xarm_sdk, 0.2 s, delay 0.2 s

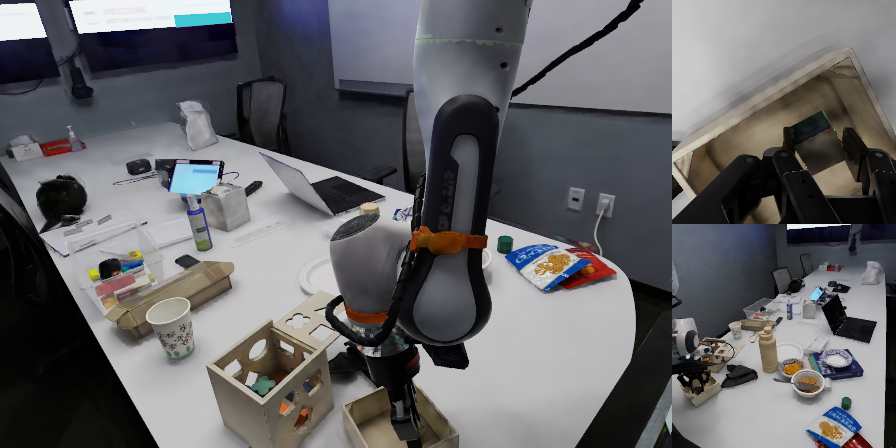R 319 195 48, -22 -5 -97, -67 74 11, 40. Camera 37 523 613, 71 -56 -43, -65 -75 -10
arm.set_servo_cartesian([319.2, 195.1, 47.8, 173.5, -11.5, -136.5])
arm.set_gripper_position(384)

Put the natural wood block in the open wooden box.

arm.set_servo_cartesian([324.6, 193.5, 35.1, 175.0, -11.7, -137.6])
arm.set_gripper_position(3)
